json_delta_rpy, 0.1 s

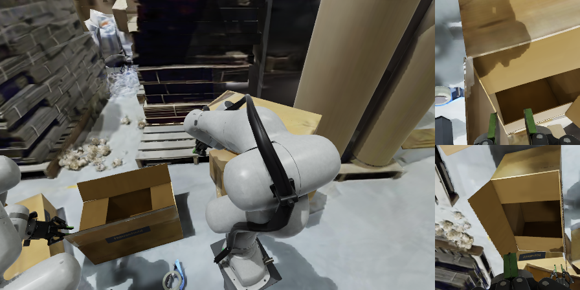R 412 -277 714, 41 34 -85, -90 29 -32, 1. L 476 406 364, 9 -61 -79, 97 -11 20, 30. Camera -319 -70 1403, 69 -31 -65, -41 -91 -1

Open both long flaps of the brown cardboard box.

{"right": {"position": {"x": -0.8, "y": -1.3, "z": 2.1}, "rotation": {"roll": 0.4, "pitch": -0.1, "yaw": -0.2}, "grip": 0.00}, "left": {"position": {"x": -2.6, "y": 0.4, "z": 0.2}}}
